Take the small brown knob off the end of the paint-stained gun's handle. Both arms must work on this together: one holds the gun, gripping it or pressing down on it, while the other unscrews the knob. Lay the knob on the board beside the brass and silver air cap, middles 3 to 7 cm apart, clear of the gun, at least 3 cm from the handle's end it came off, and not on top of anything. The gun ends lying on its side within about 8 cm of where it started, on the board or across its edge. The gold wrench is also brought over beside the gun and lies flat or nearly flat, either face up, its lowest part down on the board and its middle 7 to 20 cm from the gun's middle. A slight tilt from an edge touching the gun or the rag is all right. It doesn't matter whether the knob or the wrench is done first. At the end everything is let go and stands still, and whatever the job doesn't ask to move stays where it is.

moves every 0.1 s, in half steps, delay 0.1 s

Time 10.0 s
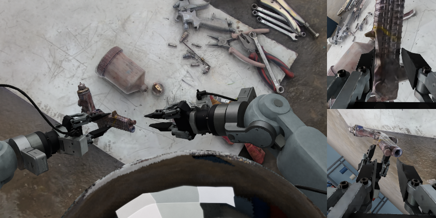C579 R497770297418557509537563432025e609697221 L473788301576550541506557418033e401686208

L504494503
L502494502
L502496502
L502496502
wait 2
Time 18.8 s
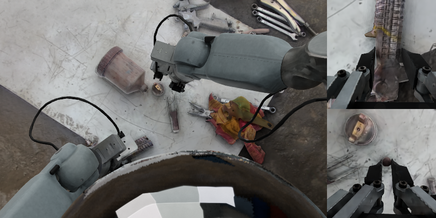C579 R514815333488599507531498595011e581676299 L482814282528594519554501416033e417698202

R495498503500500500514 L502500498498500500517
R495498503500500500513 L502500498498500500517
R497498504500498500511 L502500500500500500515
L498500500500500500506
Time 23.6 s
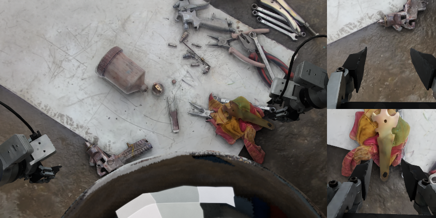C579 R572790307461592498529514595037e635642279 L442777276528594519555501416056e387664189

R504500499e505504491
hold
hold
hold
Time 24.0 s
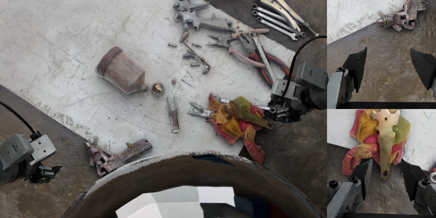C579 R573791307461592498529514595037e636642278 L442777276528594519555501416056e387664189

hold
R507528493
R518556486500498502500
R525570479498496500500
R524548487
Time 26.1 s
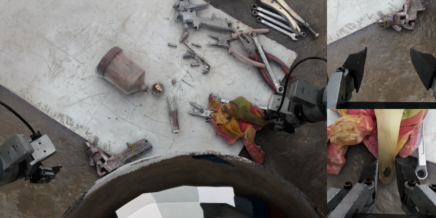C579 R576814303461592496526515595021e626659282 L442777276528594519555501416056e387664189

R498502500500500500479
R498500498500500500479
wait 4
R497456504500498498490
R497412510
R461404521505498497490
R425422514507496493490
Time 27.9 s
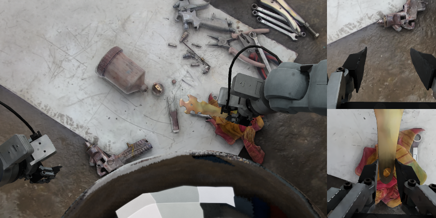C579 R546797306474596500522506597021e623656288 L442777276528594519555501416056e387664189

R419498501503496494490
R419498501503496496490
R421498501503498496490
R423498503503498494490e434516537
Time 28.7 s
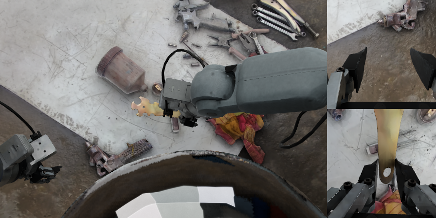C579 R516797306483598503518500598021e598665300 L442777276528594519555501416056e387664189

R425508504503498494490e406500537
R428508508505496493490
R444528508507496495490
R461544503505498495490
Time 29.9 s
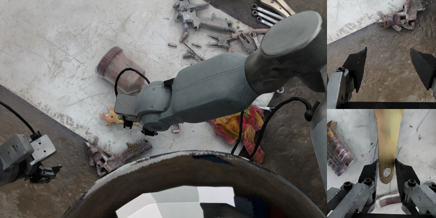C579 R496812303490599506514496599021e565671305 L442777276528594519555501416056e387664189

R500510512
R499508506
R498510502
R498512502e482498499
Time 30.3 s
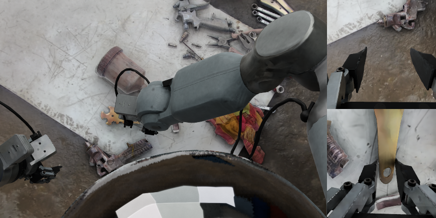C579 R496814304490599507514495599021e563670305 L442777276528594519555501416056e387664189

R500510502e482496501
R501502506500500498516
R499498510502500500516
R497498508502500500514
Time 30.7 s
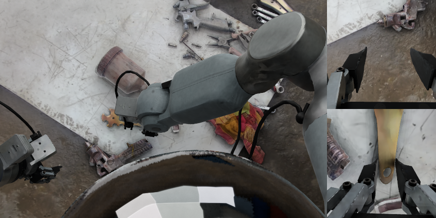C579 R496815304490599506514495599026e561670305 L442777276528594519555501416056e387664189

R499498506500500500505
R499498504
R499500506
hold
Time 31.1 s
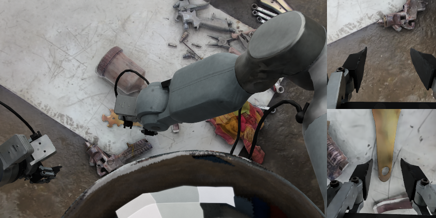C579 R496815304490599507514495599036e561670305 L442777276528594519555501416056e387664189

hold
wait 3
R504452501500500500505
R508406501500500500505
R531396510500500502506
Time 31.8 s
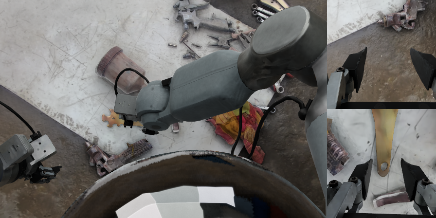C579 R497810305491599507514494599038e563666307 L442777276528594519555501416056e387664189

R559410512
R586426518500500500505e568410530
R590432521e561404525
R555460510
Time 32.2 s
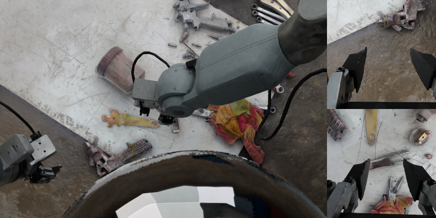C579 R509792309490599507514494599044e576651313 L442777276528594519555501416056e387664189

R520486499
R499498492
hold
hold
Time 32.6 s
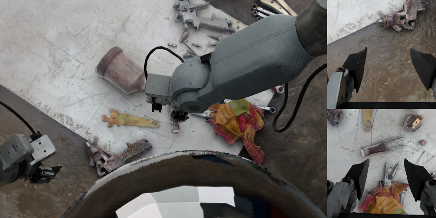C579 R514789309490599507514494599045e580645315 L442777276528594519555501416056e387664189

hold
hold
hold
hold
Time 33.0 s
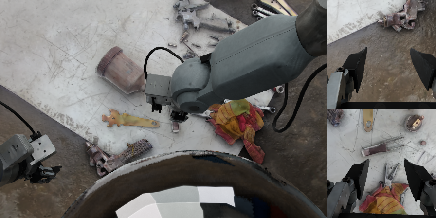C579 R514789309490599507514494599045e580645315 L442777276528594519555501416056e387664189

hold
hold
hold
hold
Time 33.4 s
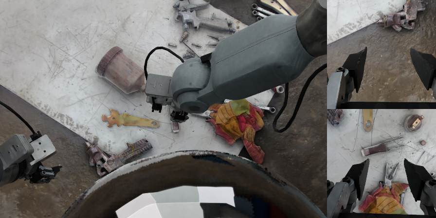C579 R514789309490599507514494599045e580645315 L442777276528594519555501416056e387664189

hold
hold
hold
hold
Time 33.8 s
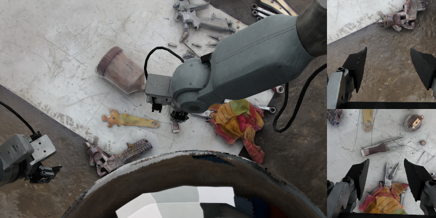C579 R514789309490599507514494599045e580645315 L442777276528594519555501416056e387664189

done
